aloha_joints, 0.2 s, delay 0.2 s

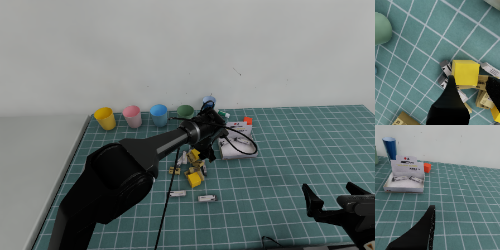R joints -5 1 0 -1 23 -7, 177 -318 177, 93 -10 -35, -5 -99 15, 100. L joints -46 128 -106 17 64 6, 375 -6 64, 22 7 -97, -83 -52 -22, 48. Camera 25 49 603, 66 -3 -75, -3 -100 1
[-0.795, 2.239, -1.843, 0.290, 1.122, 0.096, 0.48, -0.083, 0.011, 0.008, -0.018, 0.395, -0.122, 1.00]

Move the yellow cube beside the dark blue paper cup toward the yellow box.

[-0.791, 2.269, -1.826, 0.309, 1.075, 0.089, 0.48, -0.083, 0.011, 0.008, -0.018, 0.395, -0.122, 1.00]
